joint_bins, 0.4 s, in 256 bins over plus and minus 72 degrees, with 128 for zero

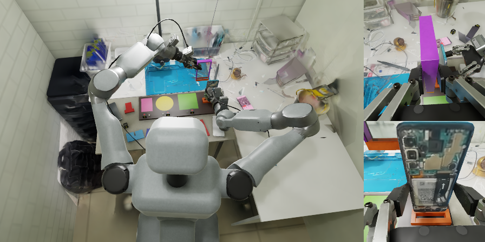R joints -129 -42 66 115 107 26 41, 626 -174 135, 91 15 -38, 16 -99 0, 70. L joints 131 73 -90 -53 -91 15 56, 661 -91 280, 11 -78 -61, -99 -15 1, 18. Camera -187 -14 1140, 50 1 -87, 4 -100 1

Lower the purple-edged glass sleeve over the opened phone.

124 129 130 127 126 128 129 73 128 128 128 130 128 129 131 0
